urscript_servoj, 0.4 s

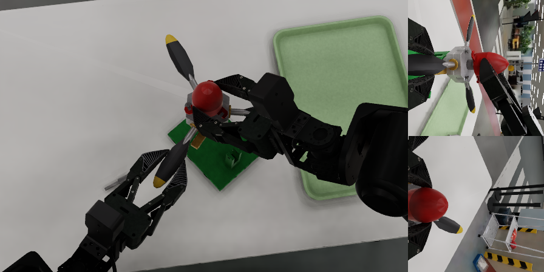R joints -22 -30 28 -131 -56 67 -15, 471 19 228, 60 62 -52, 72 -70 -1, 52. L joints 16 64 -33 -132 39 2 13, 386 84 167, 74 -62 -27, -64 -77 0, 31. Camera 151 55 1082, 28 -3 -96, -10 -99 0
servoj([-0.3792, -0.5187, 0.4900, -2.2819, -0.9823, 1.1727, -0.2565]) # right
rq_move(115) # right
servoj([0.2854, 1.1142, -0.5690, -2.3063, 0.6818, 0.0268, 0.2317]) # left
rq_move(172) # left

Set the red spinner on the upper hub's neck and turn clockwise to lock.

servoj([-0.3726, -0.5314, 0.5034, -2.2758, -0.9678, 1.1475, -0.2469]) # right
rq_move(147) # right
servoj([0.2850, 1.1142, -0.5690, -2.3056, 0.6826, 0.0268, 0.2307]) # left
rq_move(186) # left
